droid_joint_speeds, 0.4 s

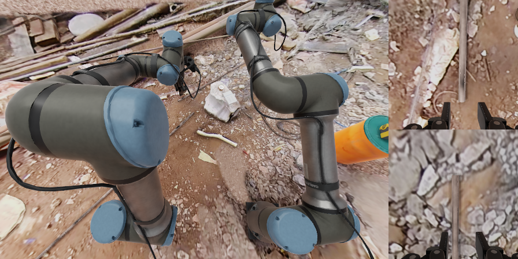R joints -80 -154 -28 -87 92 62, 883 -257 77, 0 0 -100, -79 -61 1, 35. L joints -93 -115 -97 -57 92 49, 606 123 81, 0 0 -100, -79 -61 0, 34. Camera 80 9 776, 40 3 -92, 4 -100 -2

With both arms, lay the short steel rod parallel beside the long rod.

[0.00, 0.00, 0.00, 0.01, 0.00, 0.00, 0.61, 0.00, 0.00, 0.00, 0.01, 0.00, 0.01, 0.61]
